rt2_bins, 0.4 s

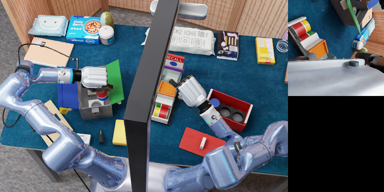R 368 -66 260, 34 64 -69, 32 61 73, 69, tips -23 61 137, -29 148 136, -29 83 76, -47 87 73, -63 88 64. L 363 235 191, -11 -12 -99, 15 -98 10, 46, tips 33 76 136, 38 141 134, 36 85 76, 53 87 71, 71 91 66. Camera -339 -48 1463, 48 7 -87, 15 -99 0

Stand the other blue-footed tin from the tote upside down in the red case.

0 121 109 141 164 118 115 84 128 128 128 128 128 128 128 128 128 128 128 128 128 128 128 124 91 145 100 155 132 204 128 128 128 128 128 128 128 128 128 128 128 128 128 128 128
